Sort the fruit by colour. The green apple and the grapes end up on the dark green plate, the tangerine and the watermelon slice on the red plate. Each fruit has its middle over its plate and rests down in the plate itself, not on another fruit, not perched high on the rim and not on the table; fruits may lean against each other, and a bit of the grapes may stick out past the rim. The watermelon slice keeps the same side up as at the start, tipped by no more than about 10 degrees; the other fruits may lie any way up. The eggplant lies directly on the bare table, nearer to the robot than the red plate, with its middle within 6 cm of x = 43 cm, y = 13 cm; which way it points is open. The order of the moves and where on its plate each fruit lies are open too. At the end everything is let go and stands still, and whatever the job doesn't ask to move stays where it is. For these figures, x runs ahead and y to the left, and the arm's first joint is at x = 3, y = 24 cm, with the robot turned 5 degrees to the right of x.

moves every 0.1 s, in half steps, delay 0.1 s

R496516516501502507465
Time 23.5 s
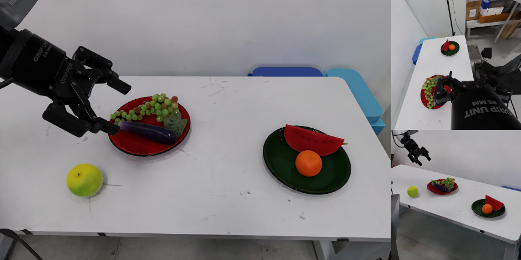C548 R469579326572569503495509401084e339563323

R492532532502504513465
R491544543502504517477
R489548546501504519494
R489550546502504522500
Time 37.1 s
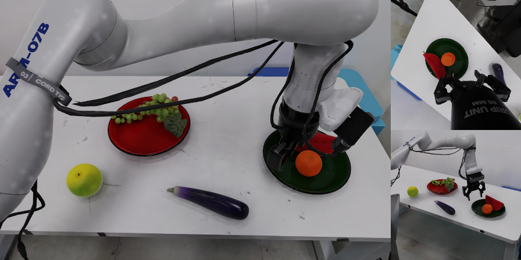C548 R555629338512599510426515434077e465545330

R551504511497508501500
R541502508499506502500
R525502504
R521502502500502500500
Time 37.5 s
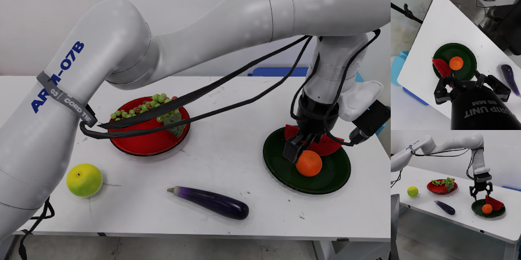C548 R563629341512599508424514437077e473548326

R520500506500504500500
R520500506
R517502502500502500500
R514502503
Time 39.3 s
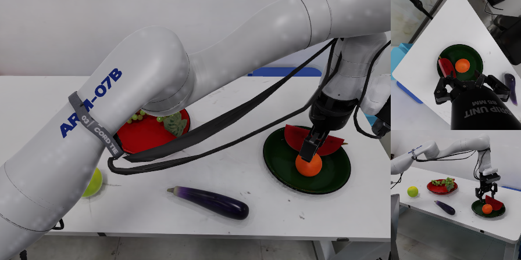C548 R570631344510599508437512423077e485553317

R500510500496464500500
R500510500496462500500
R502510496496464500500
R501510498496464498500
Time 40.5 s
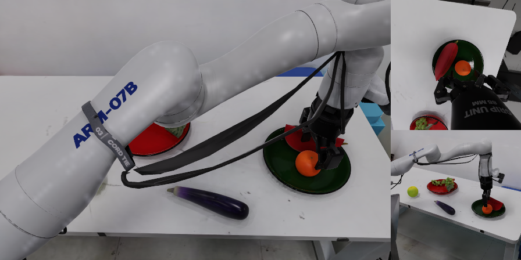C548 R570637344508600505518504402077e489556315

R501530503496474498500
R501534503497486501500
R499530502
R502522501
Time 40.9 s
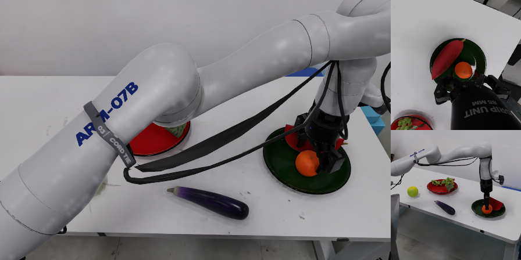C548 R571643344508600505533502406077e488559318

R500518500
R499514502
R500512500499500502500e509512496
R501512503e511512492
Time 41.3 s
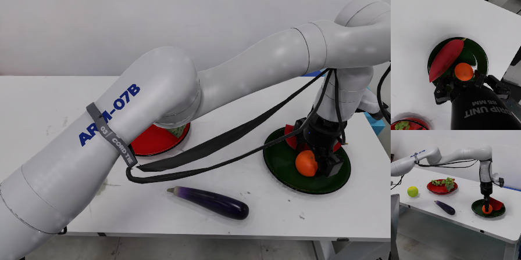C548 R571646344508600505533502406077e488560318

R504514497
R502512496
R500508500
hold
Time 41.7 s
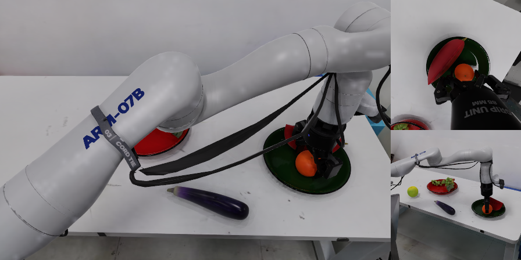C548 R571648344507600504533502405077e489562318

hold
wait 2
R500500500499500502495
R500500500499500502495
R502500496500500500490
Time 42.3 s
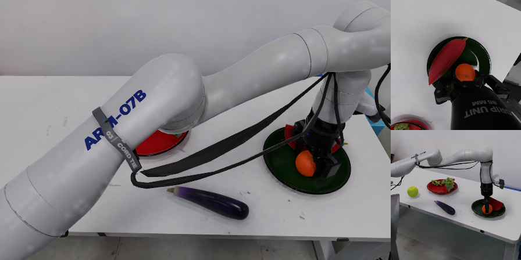C548 R571648344507600504533502406073e489562318

R499500497500500500490
R499498502500500500490
R499498502500500500490
R501500498500500500490
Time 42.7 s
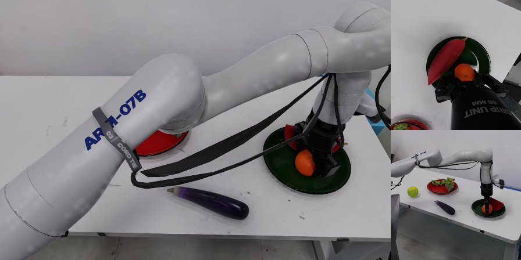C548 R571649344507600504533502406065e489562318

R501500498500500500490
R500500500500500500495
R500500500500500500495
R498476499500498500495
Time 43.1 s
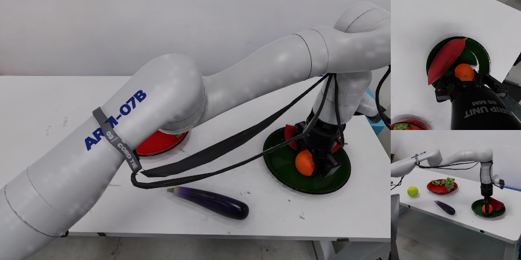C548 R571649344507600504533502406064e489561317

R495454497501494498505
R480444503501482498500e470460514
R460446511500474500500
R445458518500472500500
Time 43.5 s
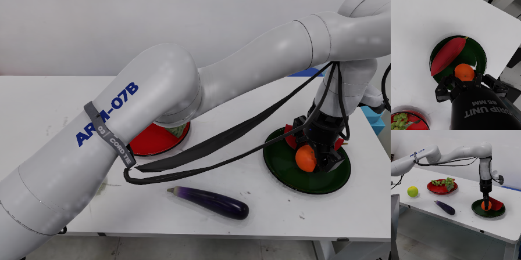C548 R568641344506600505542502409064e487557318

R438468519497472501500
R434476522497470501500
R433480524500468500500
R432486521500468500500
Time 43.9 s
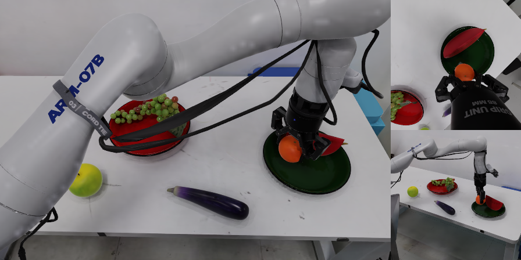C548 R554635347504600505563501422064e474551326

R432488523500466500500
R431490524500466500500
R432492523497466501500
R432494523497464501500
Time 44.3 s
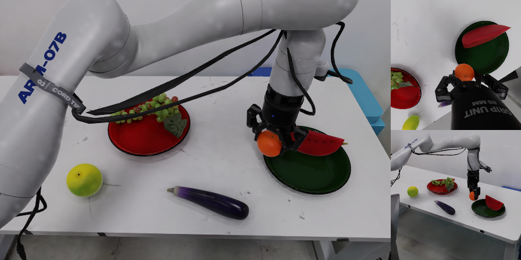C548 R542633350503600505579501438064e463547332

R432496523500462500500
R432496521500464500500
R432494521498464499500
R434496522498464499500
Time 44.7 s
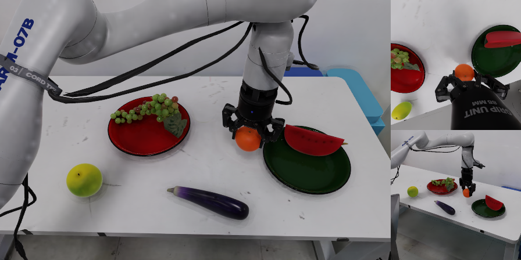C548 R527633354501600505594501466064e450544338

R434496522500464500500
R435496520500464500500e441480509
R435496520498464499500
R434496522498464499500
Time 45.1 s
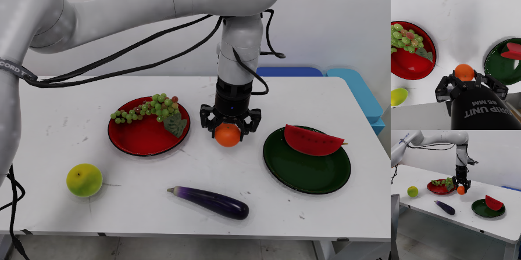C548 R516633356499600504599501489064e440541340

R433496519498462499500
R434496517498462499500
R435496520500464500500
R435496520500464500500
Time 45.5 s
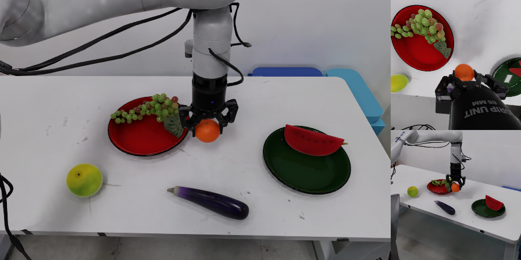C548 R502632360499600503599501517064e428539342

R434496517498464499500
R433496519499464497500
R432498521499464497500
R432498518498464499500
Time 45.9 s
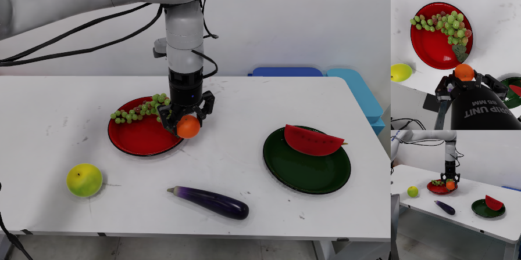C548 R489632363499600502591501542064e416538342

R432500518498462499500
R432502518499464497500
R432502518501466498500
R432506518500466500500
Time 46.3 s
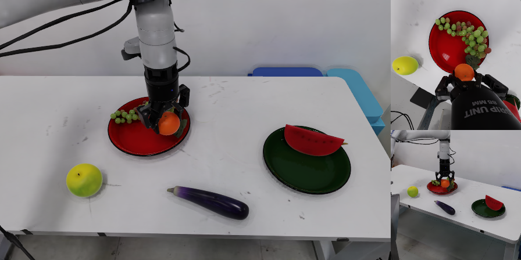C548 R476632367499600501576500565064e403538342

R434508517499466497500
R434516517499468497500
R434520517499470497500
R460514511500482500500
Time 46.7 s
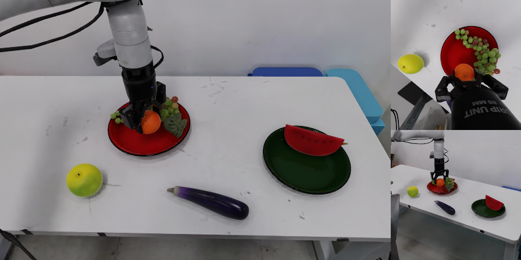C548 R463635370500600500558500581064e392539341

R471520507500484500500
R474528507500482500500
R469530508498484499500
R482518504498492499500
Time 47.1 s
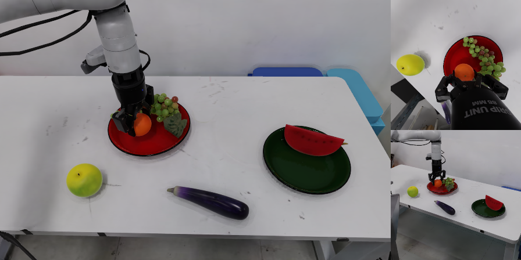C548 R456639372500600500547500588064e386541340

R493518501500494500500
R498522499
R496524500500496500500
R497520501
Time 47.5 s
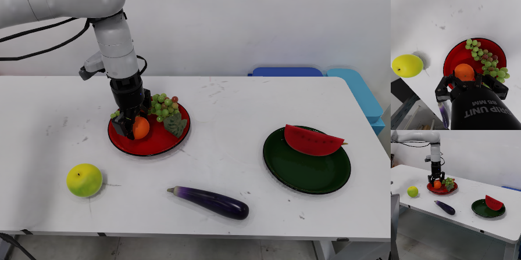C548 R455643372500600500544500590064e384542341

R497516501
R497514501500498500500
R496512500
R496512498500498500500
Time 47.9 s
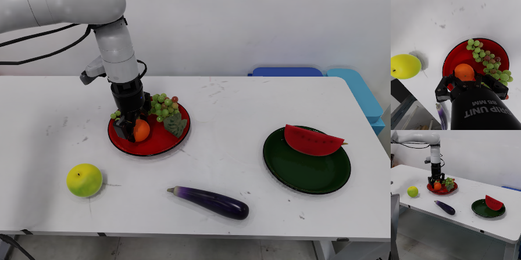C548 R455646372500600500542500591064e383544341

R498512499
R497508501498498499514
R497504501498498499513
R497502501500498500509
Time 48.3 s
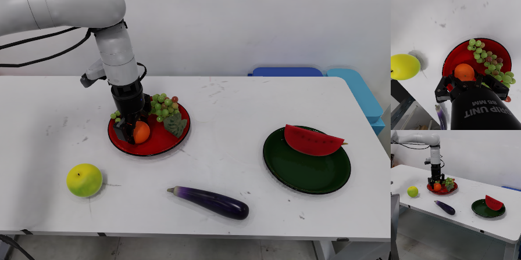C548 R454648372501600500541500591071e383544341

hold
hold
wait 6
R500476500
R500452500
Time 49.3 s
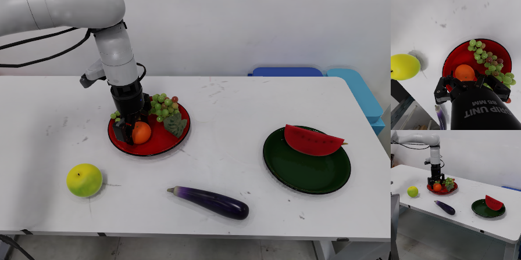C548 R454647372500600500540500591076e383543341

R509426509
R512414515
R521426529501500498508
R525442538500500500508
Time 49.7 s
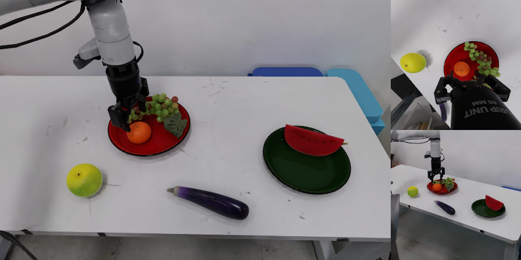C548 R455634375500600500540500591078e386539339

R529464547500500500505
R534478552
R523492530
R520498526
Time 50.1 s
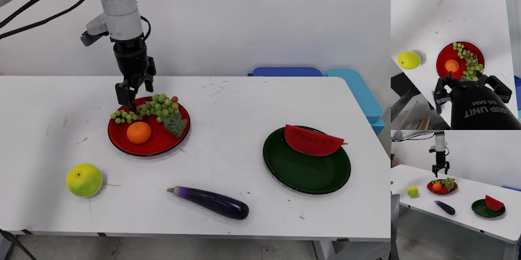C548 R460626384501600500540500591083e395538341

R522500532
R522500534
R515502519
R512504515
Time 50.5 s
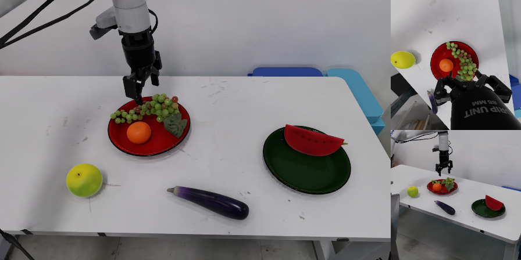C548 R463626391501600500540500592083e402539343

R512504515
R512506515
R511506513e525496500
R509504509e522496498
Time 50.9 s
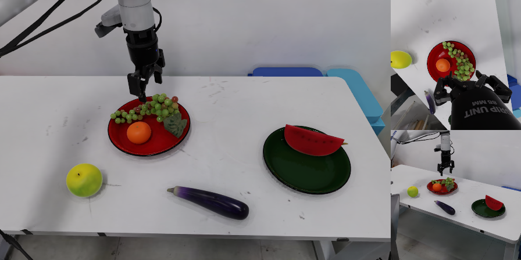C548 R465627393501600500540500591083e406540343

R506500510
R509500509
R509504509
R507504508
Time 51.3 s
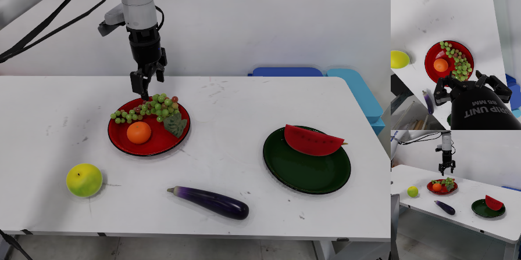C548 R466627396501600500540500591083e409540343

R503504504
hold
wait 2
R502518501500502500500
R502536501
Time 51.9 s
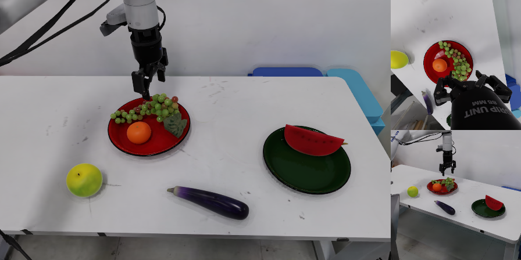C548 R467628397501600500541499591083e410541344

R498544499499502502500
R496542498
R498534499500502500500
R498520499
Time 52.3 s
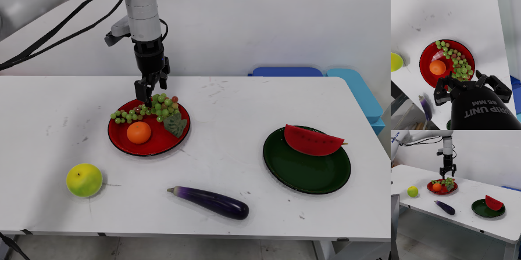C548 R467635396500600500542500591083e409543345

R497516501
R500518500
R498518499
R498514499
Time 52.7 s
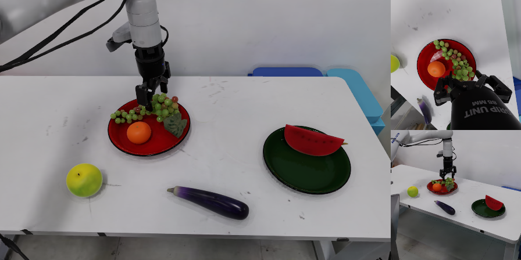C548 R467639396501600500543500591083e408544346

R497514501
R498514499
R498514499
R500512500
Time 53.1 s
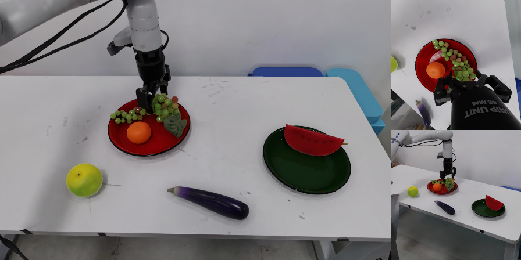C548 R467641396501600500543500591083e407545347

R500506500
R498502499
hold
hold
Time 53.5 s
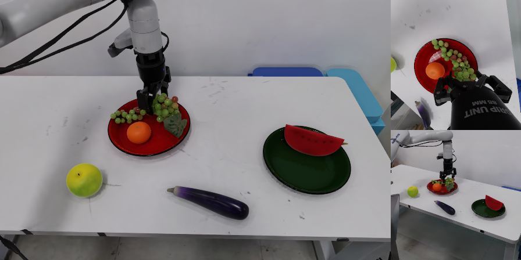C548 R467643396500600500543500591083e407546347

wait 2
R500500500500500500493
R500500500500500500493
R500500500500500500487
R500500500500500500487
R500500500500500500487
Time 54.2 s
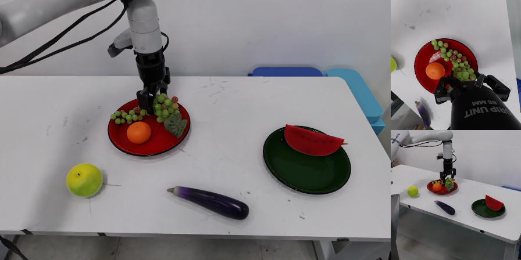C548 R467642396500600500542500591073e407546347

R500502500500500500487
R500502500500500500487
R500502500500500500493
R500502500500500500493
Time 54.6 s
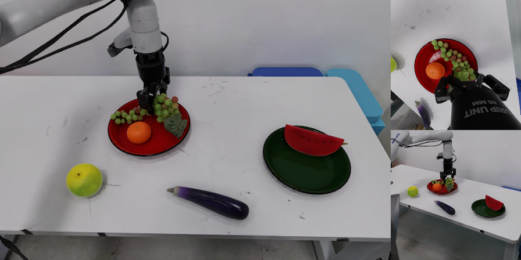C548 R467642396501600500542500591071e407545347

R500478500500506500493
R503454499500510500490
R520442492500522500490
R535444485501534498490
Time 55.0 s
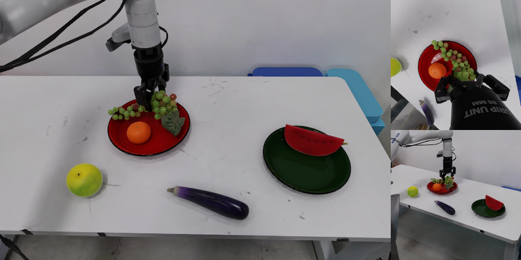C548 R467637396500600500548500588071e408544346

R546458477501538498490
R547466475501538498490
R550474474501538498490
R550476474501538498490
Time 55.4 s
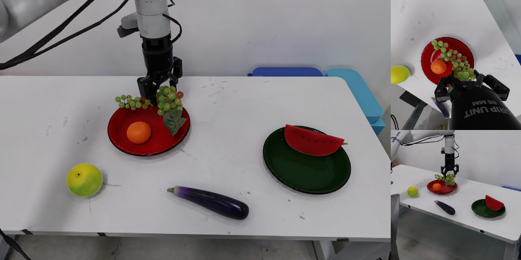C548 R475630392501600500570500571071e414541344

R548480473500538500490
R548482473502538501490
R548486473503538499490
R548488473501538498490
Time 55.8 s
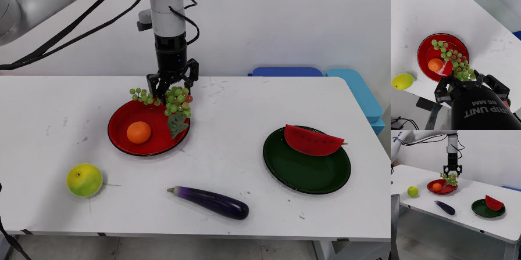C548 R484627386501600500588499548071e420540343

R545488474500538500490
R545490474500538500490
R545492474500538500490
R544492476501536498490e533490488
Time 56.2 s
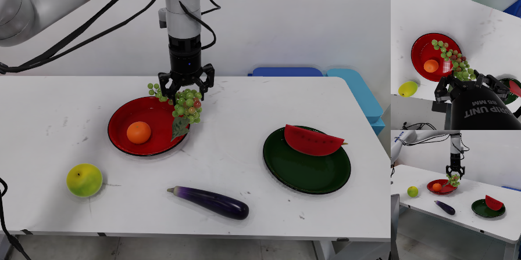C548 R493625381501600500598499521071e426539342

R544494476501536498490e532488487
R542492477500538500490
R543492475500538500490
R545494474500538500490
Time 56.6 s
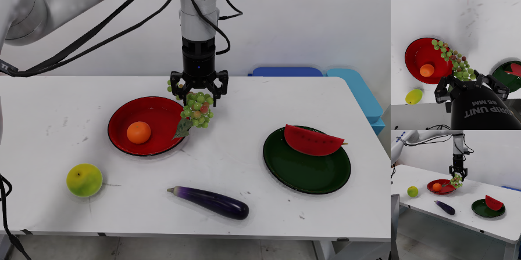C548 R501624377501600500600499493071e432538341

R543494475500538500490
R543494475501536498490
R543494475499536497490
R542494477498538499490
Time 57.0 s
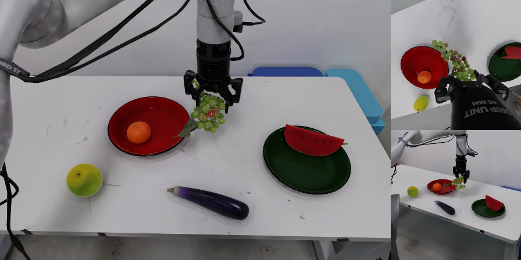C548 R509623372502600499594498466071e439539339

R542494477500538500490e542494481
R544494473500538500490e540492480
R543492475500538500490
R543492475501536498490
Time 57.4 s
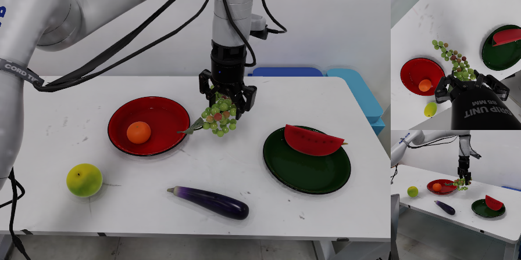C548 R517622367501600498580498440071e446539336

R543494475500536500490
R543494475500538500490
R545496474500538500490
R544496473498538499490
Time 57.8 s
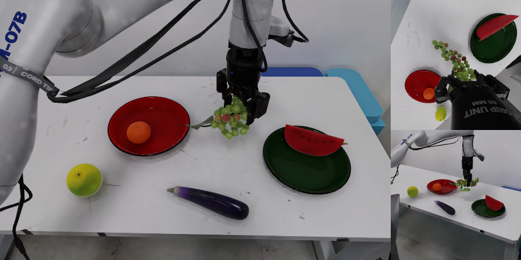C548 R525621363501600498560498420071e454540333

R544494473498536499490
R544494473501536498490e544496471
R544496471501538498490e541494470
R544494473503538499490
